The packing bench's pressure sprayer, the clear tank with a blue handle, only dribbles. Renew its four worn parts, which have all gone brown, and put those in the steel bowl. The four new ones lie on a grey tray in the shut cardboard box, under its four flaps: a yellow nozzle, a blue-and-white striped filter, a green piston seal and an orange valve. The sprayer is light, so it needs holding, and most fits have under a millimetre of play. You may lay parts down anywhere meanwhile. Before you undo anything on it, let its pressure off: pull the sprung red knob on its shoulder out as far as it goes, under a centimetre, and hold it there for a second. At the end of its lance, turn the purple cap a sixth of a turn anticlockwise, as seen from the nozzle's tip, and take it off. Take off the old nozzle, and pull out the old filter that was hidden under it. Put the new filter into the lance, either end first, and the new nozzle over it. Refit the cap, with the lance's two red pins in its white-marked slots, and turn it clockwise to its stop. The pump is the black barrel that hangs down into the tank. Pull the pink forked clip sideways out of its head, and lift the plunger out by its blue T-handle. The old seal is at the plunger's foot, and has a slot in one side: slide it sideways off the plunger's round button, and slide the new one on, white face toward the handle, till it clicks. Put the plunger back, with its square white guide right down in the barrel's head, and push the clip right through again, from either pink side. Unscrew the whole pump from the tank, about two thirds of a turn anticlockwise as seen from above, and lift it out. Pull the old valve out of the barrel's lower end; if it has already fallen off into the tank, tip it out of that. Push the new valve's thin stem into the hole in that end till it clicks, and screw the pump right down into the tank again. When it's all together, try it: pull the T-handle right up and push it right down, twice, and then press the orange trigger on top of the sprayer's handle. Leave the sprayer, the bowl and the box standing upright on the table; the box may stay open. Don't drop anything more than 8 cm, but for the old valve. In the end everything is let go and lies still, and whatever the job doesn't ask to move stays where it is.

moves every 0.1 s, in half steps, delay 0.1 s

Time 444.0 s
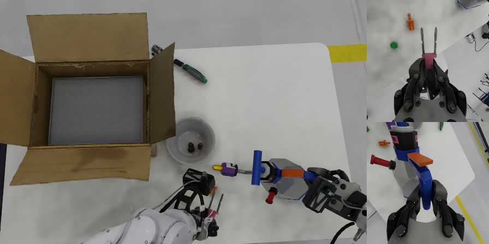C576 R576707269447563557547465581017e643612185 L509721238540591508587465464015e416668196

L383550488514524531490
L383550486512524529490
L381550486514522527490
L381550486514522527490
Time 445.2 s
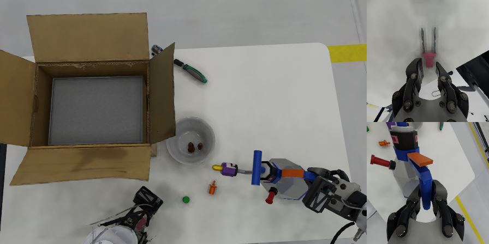C576 R576707269447563557547465581017e643612185 L471742234513598516580499440031e398656187

hold
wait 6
L498472496500500498500
L497442490500500494500
L515410481502504470500
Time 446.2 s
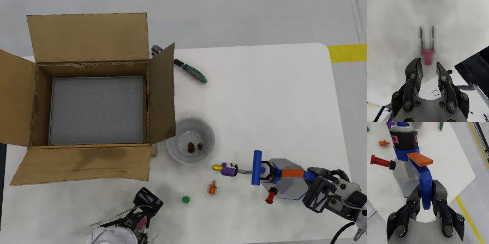C576 R576707269447563557547465581017e643612185 L471737233514598515580497440031e395653185

L536394474504506448500
L545386481502506444500
L551384491502504446500
L555384516501502456500
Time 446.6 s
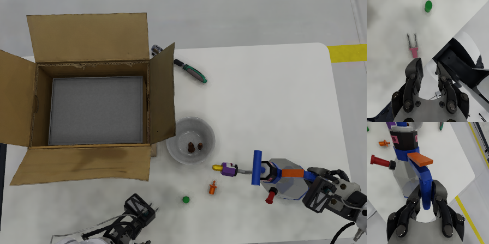C576 R576707269447563557547465581017e643612185 L481715229551585515571468437031e387643179

L554388528498500466500
L565392552498496474506e518530527
L568400565495494482506e537554549
L575412579491490489505
